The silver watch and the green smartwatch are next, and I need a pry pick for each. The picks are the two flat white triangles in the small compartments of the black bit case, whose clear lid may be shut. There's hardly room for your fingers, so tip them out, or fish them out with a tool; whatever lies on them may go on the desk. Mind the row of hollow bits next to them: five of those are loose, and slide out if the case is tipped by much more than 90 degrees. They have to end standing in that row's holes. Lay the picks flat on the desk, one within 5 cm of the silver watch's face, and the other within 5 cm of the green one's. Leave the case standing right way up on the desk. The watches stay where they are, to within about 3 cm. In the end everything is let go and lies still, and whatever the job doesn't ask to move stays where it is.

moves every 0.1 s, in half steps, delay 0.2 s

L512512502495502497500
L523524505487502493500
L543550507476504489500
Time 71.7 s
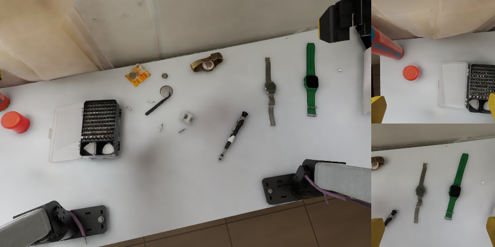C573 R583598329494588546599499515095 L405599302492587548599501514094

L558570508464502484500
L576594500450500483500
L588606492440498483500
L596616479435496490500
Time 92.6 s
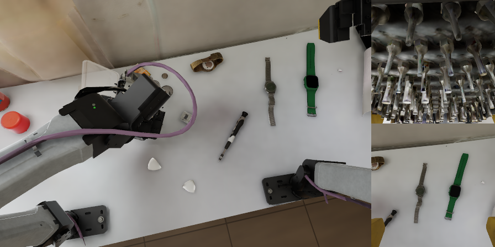C573 R583598329494588546599499515095 L467645302489591540596520481092

L421534440412482502490
L430530436412478492490
L437526430413474486490
L452522429416474480490
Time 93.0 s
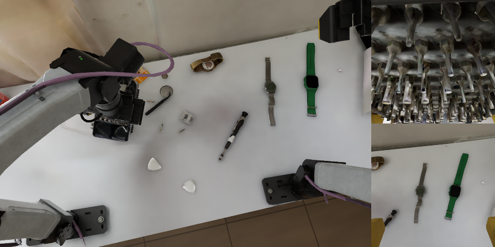C573 R583598329494588546599499515095 L454651303485599506598515489092

L462518427421474475490
L478510428433480478490
L490502430443484480490
L501490435454492484490
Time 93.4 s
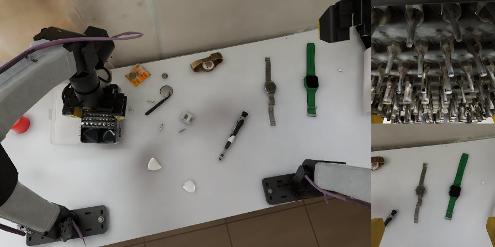C573 R583598329494588546599499515095 L445657302496597478600505502092

L509484438462496488490
L510482441465498493490
L508484440466498495490
L508486442468498495490
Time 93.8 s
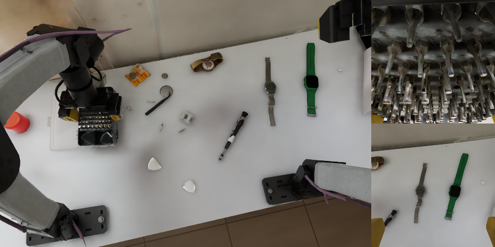C573 R583598329494588546599499515095 L444657301500596472600501504092

L506486442468498495490
L505486446470498498490
L502486451474498499490
L498486459479498502490
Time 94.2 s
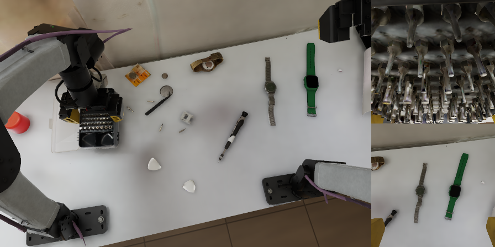C573 R583598329494588546599499515095 L445657299503595468600499505092

L497486467484500501490
L495490474487500501490
L495492483491500502490
L498496489
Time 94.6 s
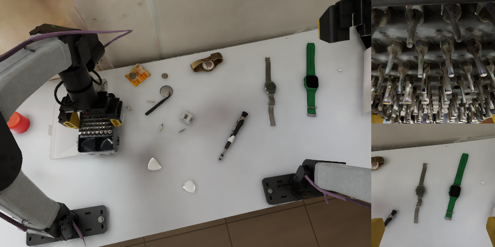C573 R583598329494588546599499515095 L445656295503592461600499506092

L499498496
hold
hold
hold
